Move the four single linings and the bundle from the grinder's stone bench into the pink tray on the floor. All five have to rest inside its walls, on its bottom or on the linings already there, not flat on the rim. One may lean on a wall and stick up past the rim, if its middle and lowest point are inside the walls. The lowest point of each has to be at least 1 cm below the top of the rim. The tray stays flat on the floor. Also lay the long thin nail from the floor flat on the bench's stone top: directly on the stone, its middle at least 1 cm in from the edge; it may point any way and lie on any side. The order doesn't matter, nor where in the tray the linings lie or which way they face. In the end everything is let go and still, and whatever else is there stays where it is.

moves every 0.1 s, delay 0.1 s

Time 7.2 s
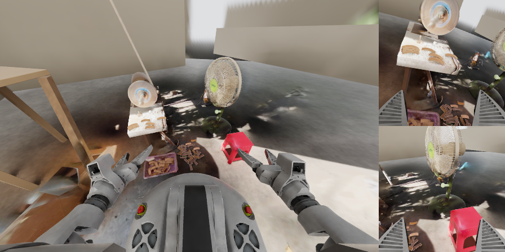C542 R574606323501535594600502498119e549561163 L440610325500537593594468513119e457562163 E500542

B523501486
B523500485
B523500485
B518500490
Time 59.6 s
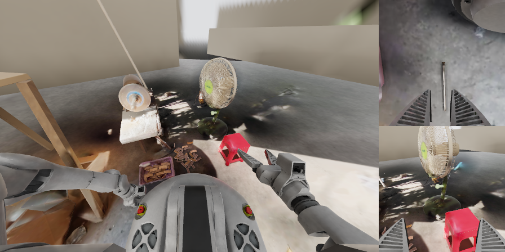C542 R576610323502535594600502497119e549565165 L411733299501600501521500402034e397565285 E500542

L490527497501495500540
L496530494500496500540
L503526496499499500540
L505520499499500499529
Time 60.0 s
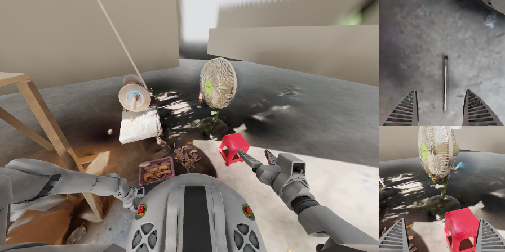C542 R576610323502535594600502497119e549565165 L407742298499600501525501403089e401571285 E500542

L506515499500500499512
L505510498
L504507499
L503505501
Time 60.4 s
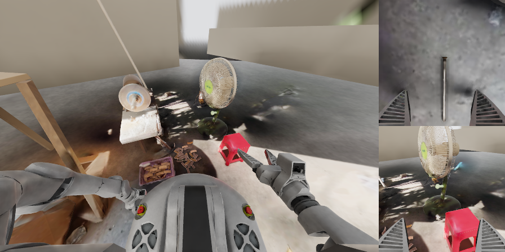C542 R576610323502535594600502497119e549565165 L407747298500600501525501403108e406576285 E500542

L504504501
L504502500
L504501500
L503501500
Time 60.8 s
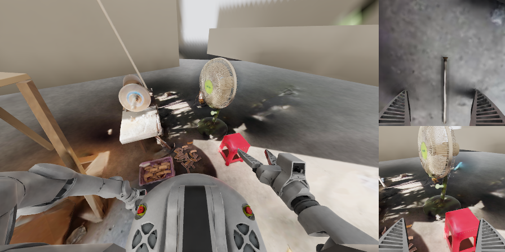C542 R576610323502535594600502497119e549565165 L407748298499600501525501403108e407577285 E500542

L503501500
L503501500
L502500500
hold
hold
